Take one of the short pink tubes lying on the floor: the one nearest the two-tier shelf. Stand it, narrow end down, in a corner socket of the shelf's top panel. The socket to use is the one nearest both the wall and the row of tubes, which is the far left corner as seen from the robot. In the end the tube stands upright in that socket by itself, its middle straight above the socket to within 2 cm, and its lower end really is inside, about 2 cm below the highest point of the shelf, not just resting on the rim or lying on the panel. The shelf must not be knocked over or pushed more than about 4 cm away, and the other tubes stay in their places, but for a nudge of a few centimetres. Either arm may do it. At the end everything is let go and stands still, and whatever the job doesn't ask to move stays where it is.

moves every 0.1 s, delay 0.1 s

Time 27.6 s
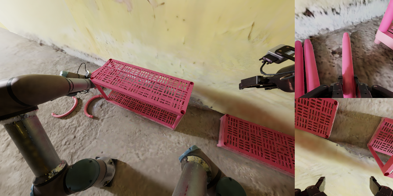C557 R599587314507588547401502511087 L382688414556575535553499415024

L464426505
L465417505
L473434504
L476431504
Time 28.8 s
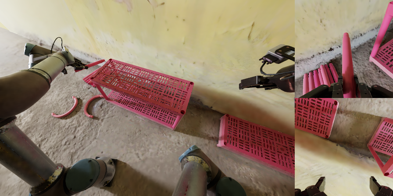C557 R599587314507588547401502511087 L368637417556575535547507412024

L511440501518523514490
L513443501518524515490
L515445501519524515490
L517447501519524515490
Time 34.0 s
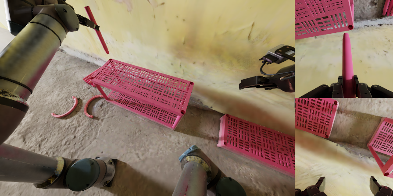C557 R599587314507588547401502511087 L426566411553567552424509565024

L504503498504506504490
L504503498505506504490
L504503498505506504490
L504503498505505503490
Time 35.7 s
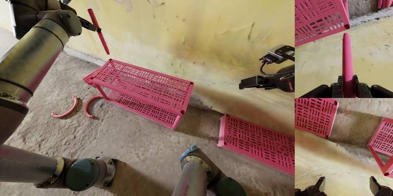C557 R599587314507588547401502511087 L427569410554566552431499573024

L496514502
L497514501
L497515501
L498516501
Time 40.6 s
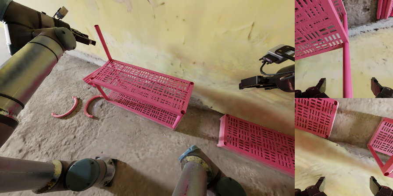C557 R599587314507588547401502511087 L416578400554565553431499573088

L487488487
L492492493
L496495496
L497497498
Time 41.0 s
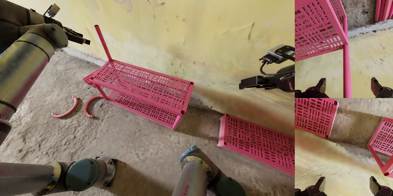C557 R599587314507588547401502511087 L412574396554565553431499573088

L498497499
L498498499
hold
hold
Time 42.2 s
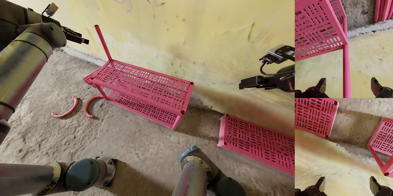C557 R599587314507588547401502511087 L411574396554565553431499572088

hold
hold
hold
hold
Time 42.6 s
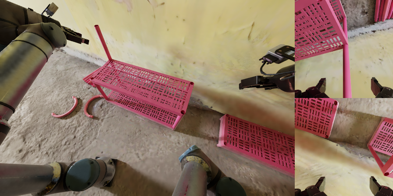C557 R599587314507588547401502511087 L411573396554565553431498572088

done
